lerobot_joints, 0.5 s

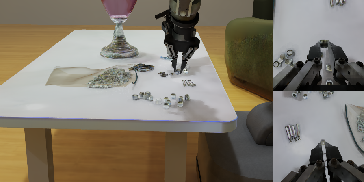R joints -73 57 -1 99 -15 -6 -42, 265 2 85, 16 71 -68, 99 -10 13, 8. L joints 39 -20 45 -101 -5 0 30, 244 219 77, 5 -50 -87, -99 7 -10, 14. Camera 286 1347 365, 6 -95 -30, -100 -7 0
{"right_j1.pos": -72.9, "right_j2.pos": 57.2, "right_j3.pos": -1.3, "right_j4.pos": 99.3, "right_j5.pos": -15.1, "right_j6.pos": -6.0, "right_j7.pos": -41.6, "right_grip.pos": 9, "left_j1.pos": 38.5, "left_j2.pos": -20.5, "left_j3.pos": 45.2, "left_j4.pos": -101.3, "left_j5.pos": -4.9, "left_j6.pos": 0.3, "left_j7.pos": 30.4, "left_grip.pos": 16}

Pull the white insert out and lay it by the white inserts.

{"right_j1.pos": -72.2, "right_j2.pos": 47.6, "right_j3.pos": 2.0, "right_j4.pos": 103.8, "right_j5.pos": -17.6, "right_j6.pos": -24.7, "right_j7.pos": -49.5, "right_grip.pos": 0, "left_j1.pos": 39.6, "left_j2.pos": -20.6, "left_j3.pos": 47.4, "left_j4.pos": -101.4, "left_j5.pos": -2.1, "left_j6.pos": 12.0, "left_j7.pos": 31.4, "left_grip.pos": 0}
